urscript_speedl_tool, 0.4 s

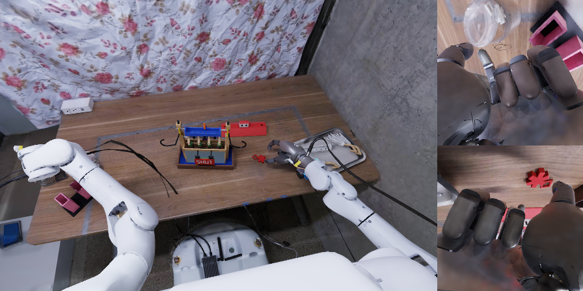R 227 824 511, -50 85 17, -33 0 -95, 57, tips -51 -123 239, -52 -191 244, -20 -140 138, -1 -142 133, 16 -150 128. L -579 719 437, 31 66 68, -57 70 -42, 8, tips -79 152 209, -79 173 214, -43 153 124, -25 150 119, -9 162 112. Camera 878, 0 83 57, 100 0 0

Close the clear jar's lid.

speedl(in_tool([0.000, 0.000, 0.000, 0.00, 0.00, 0.00]), a=5) # right
rq_move(96) # right
set_thumb([0.000, 0.000, 0.000]) # right
set_index([0.000, 0.000, 0.000]) # right
set_middle([0.000, 0.000, 0.000]) # right
set_ring([0.000, 0.000, 0.000]) # right
set_little([0.000, 0.000, 0.000]) # right
speedl(in_tool([0.021, -0.033, 0.080, -0.28, 0.18, 0.12]), a=5) # left
rq_move(242) # left
set_thumb([0.002, 0.002, -0.001]) # left
set_index([0.002, -0.003, -0.001]) # left
set_middle([0.000, 0.000, 0.000]) # left
set_ring([0.000, 0.000, 0.000]) # left
set_little([0.000, 0.000, 0.000]) # left
